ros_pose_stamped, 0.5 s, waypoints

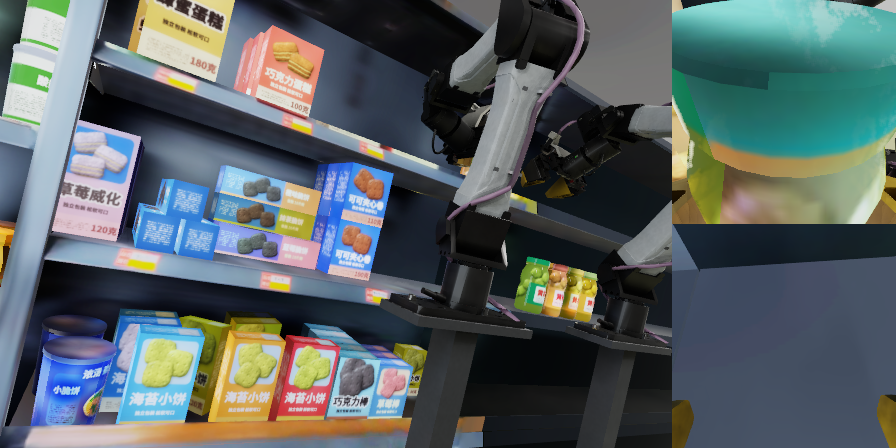R 277 -260 305, 82 0 -57, -2 -100 -2, 94. L 258 -40 311, 3 -96 -27, -100 -5 7, 62. Camera -401 646 91, 88 -47 1, -46 -86 23
right_pose: {position: {x: 0.2773, y: -0.2602, z: 0.3052}, orientation: {x: -0.887, y: 0.014, z: -0.462, w: 0.005}}
right_gripper: {position: 0.0944}
left_pose: {position: {x: 0.2581, y: -0.0402, z: 0.3111}, orientation: {x: 0.593, y: -0.531, z: 0.419, w: 0.437}}
left_gripper: {position: 0.0622}

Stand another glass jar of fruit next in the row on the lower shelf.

right_pose: {position: {x: 0.2773, y: -0.2601, z: 0.3053}, orientation: {x: -0.887, y: 0.014, z: -0.462, w: 0.005}}
left_pose: {position: {x: 0.2547, y: -0.0409, z: 0.3305}, orientation: {x: 0.569, y: -0.541, z: 0.441, w: 0.435}}
left_gripper: {position: 0.0447}
